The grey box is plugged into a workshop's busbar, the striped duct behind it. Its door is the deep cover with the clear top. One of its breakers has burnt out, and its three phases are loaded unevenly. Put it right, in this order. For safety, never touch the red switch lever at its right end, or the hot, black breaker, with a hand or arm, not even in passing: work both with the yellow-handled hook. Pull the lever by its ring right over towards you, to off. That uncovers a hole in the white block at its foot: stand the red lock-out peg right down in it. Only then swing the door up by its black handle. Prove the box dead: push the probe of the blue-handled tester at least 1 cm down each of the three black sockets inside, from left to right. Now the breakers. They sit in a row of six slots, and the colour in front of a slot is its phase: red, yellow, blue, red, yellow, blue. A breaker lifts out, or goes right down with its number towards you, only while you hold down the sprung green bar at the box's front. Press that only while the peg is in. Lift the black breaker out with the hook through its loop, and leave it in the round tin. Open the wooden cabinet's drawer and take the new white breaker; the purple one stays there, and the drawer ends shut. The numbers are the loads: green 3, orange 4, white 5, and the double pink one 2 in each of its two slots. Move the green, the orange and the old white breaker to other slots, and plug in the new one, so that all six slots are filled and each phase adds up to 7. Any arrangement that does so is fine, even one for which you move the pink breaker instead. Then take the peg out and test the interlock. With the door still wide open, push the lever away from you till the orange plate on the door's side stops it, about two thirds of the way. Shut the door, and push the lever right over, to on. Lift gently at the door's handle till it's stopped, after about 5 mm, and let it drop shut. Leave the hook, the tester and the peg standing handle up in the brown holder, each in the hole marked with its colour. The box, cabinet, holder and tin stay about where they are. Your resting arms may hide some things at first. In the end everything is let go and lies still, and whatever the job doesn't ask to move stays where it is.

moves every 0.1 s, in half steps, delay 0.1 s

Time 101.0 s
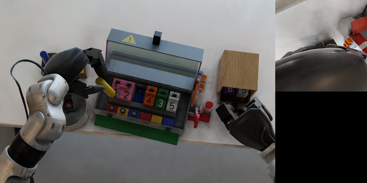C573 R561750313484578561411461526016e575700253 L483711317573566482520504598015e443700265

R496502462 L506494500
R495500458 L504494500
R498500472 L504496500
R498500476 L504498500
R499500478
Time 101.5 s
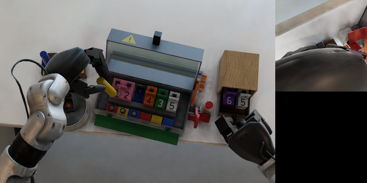C573 R560750306484578560412461527016e578699248 L484711317574565482520504598015e443700265

R499500478
R501500480
R501500480
R501500486
R501500486
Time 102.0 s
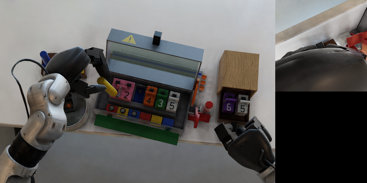C573 R560750302484578560412461527016e579698246 L484711317574565482521503598015e443700265

R501502486
R501500488
R501500492
R502502494
R502502494
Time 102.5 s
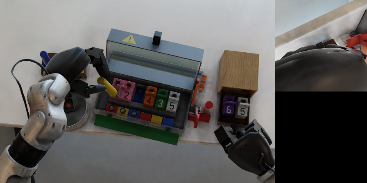C573 R559750300484578561412461527016e580698245 L484711317574565482521503598015e443700265

R504502494
R504502496
R502500496
hold
hold
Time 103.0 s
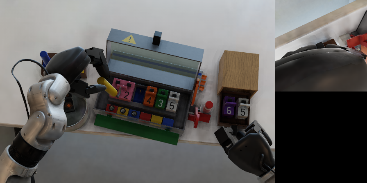C573 R560750300484578561412462527016e580698244 L484711317574565482521503598015e443700265

hold
hold
R500500500500500498529
R500500500500500500529
R500500500500500500522
R498500500500498500515
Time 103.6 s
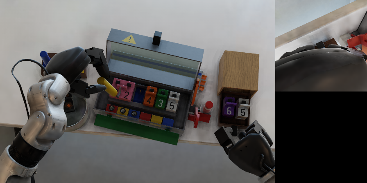C573 R560750300485578561411462527027e580697244 L484711317574565482521503598015e443700265

R500490494498498500511
R501478488498498500508
R499464478500500500507
R496454476502500502506
R482460475502500502505
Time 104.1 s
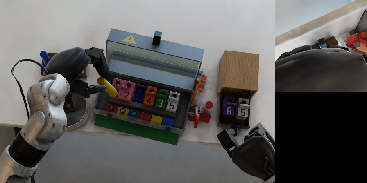C573 R561746297486579560411464527035e582694242 L484711317574565482521503598015e443700265

R469472478502502500505
R446484477502502498505
R430488476502504494505
R419488481502502494494
R413486486502502494494
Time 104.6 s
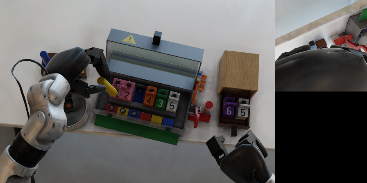C573 R553741292490579561411466529035e584691239 L484711317574565482521503598015e443700265

R419488489
R416488499502500496483
R414490506500500496484
R412492508500498494488
R417498513500498494485
